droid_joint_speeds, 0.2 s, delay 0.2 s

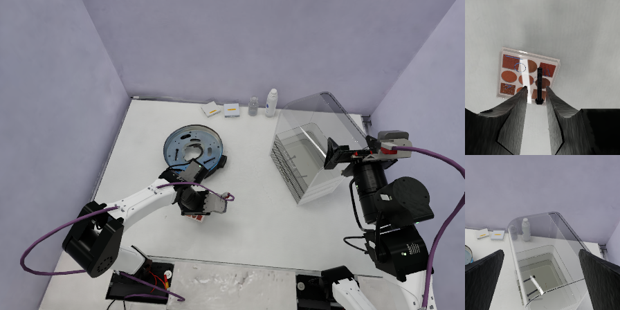R joints 19 47 70 -17 10 -3, 279 -246 451, 99 12 10, 12 -99 5, 86. L joints -32 85 51 -44 17 59, 214 152 42, 0 -34 -94, -100 3 -1, 21. Camera -83 4 943, 52 4 -86, 8 -100 1

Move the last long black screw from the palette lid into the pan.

[0.00, 0.00, 0.00, 0.00, 0.00, 0.00, 0.00, -0.01, 0.06, -0.01, 0.00, -0.01, -0.01, 0.75]
